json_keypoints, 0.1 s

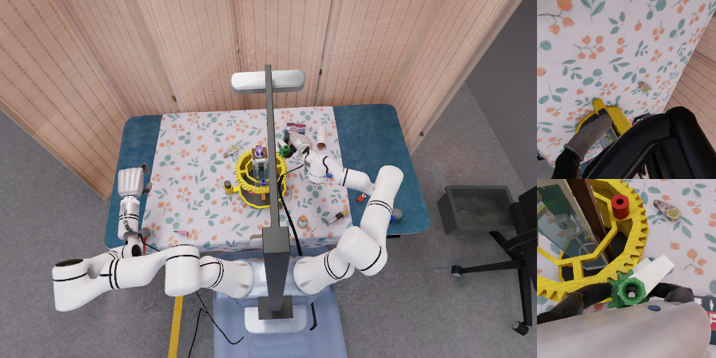R 513 -82 188, 4 65 -76, 99 -10 -4, 35, tips -9 96 122, -22 124 149, -26 82 95, -39 82 75, -57 86 66. L 382 439 259, 50 -44 -75, 86 10 50, 31, tips 16 93 117, 38 126 140, 39 81 90, 54 82 79, 65 87 60. Camera -183 14 1245, 48 -2 -88, -6 -100 -2
{"right": {"points": [508.1, -159.1, 279.1, 485.4, -78.9, 188.5, 539.8, -84.5, 186.5], "thumb": [-8.6, 95.8, 122.4], "index": [-21.6, 124.1, 149.1], "middle": [-26.5, 82.1, 94.8], "ring": [-39.4, 82.3, 75.3], "little": [-56.5, 86.3, 66.3]}, "left": {"points": [322.7, 491.5, 348.9, 403.8, 441.5, 271.7, 360.4, 436.2, 246.1], "thumb": [16.0, 92.8, 116.5], "index": [37.7, 126.3, 140.2], "middle": [38.9, 81.4, 89.9], "ring": [54.2, 82.2, 78.6], "little": [65.1, 87.1, 60.3]}}

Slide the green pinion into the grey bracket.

{"right": {"points": [509.5, -160.8, 282.0, 484.8, -80.2, 191.2, 546.1, -86.9, 189.5], "thumb": [-8.5, 96.0, 122.0], "index": [-21.6, 123.6, 149.0]}, "left": {"points": [322.7, 491.5, 348.9, 406.2, 441.7, 273.1, 357.9, 435.9, 244.6], "index": [37.7, 125.5, 140.0], "ring": [54.2, 82.2, 78.5]}}
